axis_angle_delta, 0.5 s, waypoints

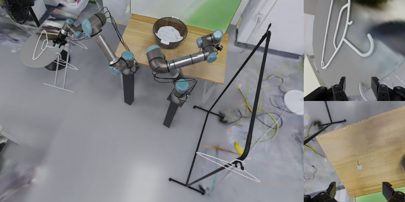R 372 -355 403, 46 1 -89, 0 100 1, 87. L -208 1026 49, -61 28 -74, 61 -43 -66, 53. Camera -1050 -474 1805, 43 18 -89, 52 -85 8

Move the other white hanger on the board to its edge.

left position: -0.9 3.7 4.0; rotation: 0.83 -0.34 0.44 37.0; gripper: 5.4
